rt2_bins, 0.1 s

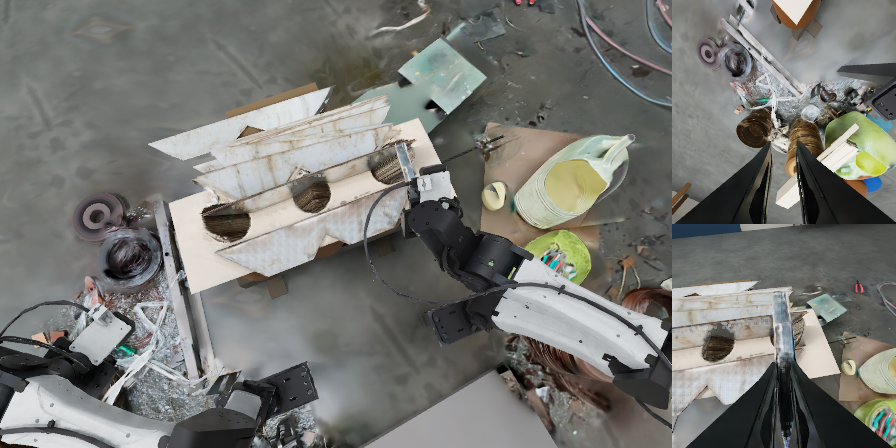R 266 -179 174, 81 -11 -58, -13 -99 0, 17. L 174 461 185, 12 10 -99, -77 -62 -16, 27. Camera 81 58 892, 25 -9 -96, -36 -93 0

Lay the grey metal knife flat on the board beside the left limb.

0 129 138 127 127 128 131 255 128 128 128 128 128 128 182
